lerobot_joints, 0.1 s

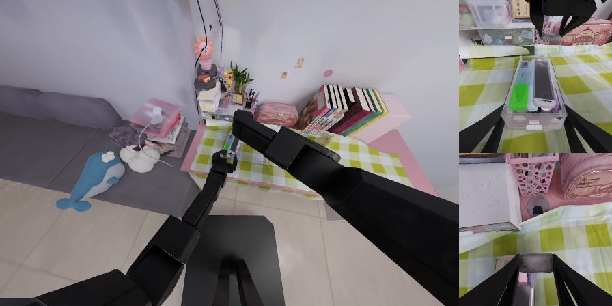R joints -44 1 60 -60 -48 -64 45, 683 -52 92, 54 -14 -83, -27 -96 -1, 42. L joints -1 -1 -25 76 2 7 1, 543 31 35, 92 -30 -25, -31 -95 0, 71. Torso joints 39. Base. Camera 216 25 598, 51 0 -86, 1 -100 0
{"right_j1.pos": -43.9, "right_j2.pos": 1.0, "right_j3.pos": 60.3, "right_j4.pos": -59.8, "right_j5.pos": -47.8, "right_j6.pos": -63.5, "right_j7.pos": 44.8, "right_grip.pos": 42, "left_j1.pos": -0.9, "left_j2.pos": -0.9, "left_j3.pos": -25.4, "left_j4.pos": 76.1, "left_j5.pos": 2.3, "left_j6.pos": 7.2, "left_j7.pos": 0.6, "left_grip.pos": 71, "t1.pos": 39.4, "forward.pos": 0.0, "left.pos": 0.0, "turn_left.pos": 0.0}

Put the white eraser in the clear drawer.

{"right_j1.pos": -43.9, "right_j2.pos": -2.4, "right_j3.pos": 60.4, "right_j4.pos": -57.7, "right_j5.pos": -47.5, "right_j6.pos": -65.3, "right_j7.pos": 44.4, "right_grip.pos": 0, "left_j1.pos": -0.9, "left_j2.pos": -0.9, "left_j3.pos": -25.4, "left_j4.pos": 76.1, "left_j5.pos": 2.3, "left_j6.pos": 7.2, "left_j7.pos": 0.6, "left_grip.pos": 60, "t1.pos": 39.4, "forward.pos": 0.0, "left.pos": 0.0, "turn_left.pos": 0.0}
